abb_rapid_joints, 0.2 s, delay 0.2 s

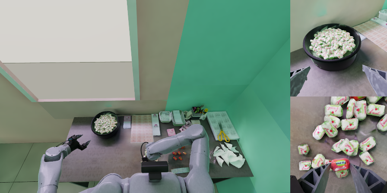R joints -7 -68 -32 -115 156 2 -62, 228 -13 48, 0 0 -100, 23 -97 0, 29. L joints 153 -21 -139 -84 -54 4 -51, 360 493 202, 70 -41 -58, -52 -86 -2, 83. Camera -56 46 1220, 63 -2 -77, -2 -100 1
T_ROB_R: MoveAbsJ [-7.2,-68.0,-32.4,-115.5,155.7,1.7,-62.1], vmax, fine, tool0;
T_ROB_R: g_MoveTo 28.5;
T_ROB_L: MoveAbsJ [153.2,-21.3,-138.7,-83.8,-53.6,4.0,-51.0], vmax, fine, tool0;
T_ROB_L: g_MoveTo 82.6;

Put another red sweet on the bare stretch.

T_ROB_R: MoveAbsJ [-5.3,-60.6,-34.4,-117.8,153.8,3.9,-60.0], vmax, fine, tool0;
T_ROB_R: g_MoveTo 0.0;
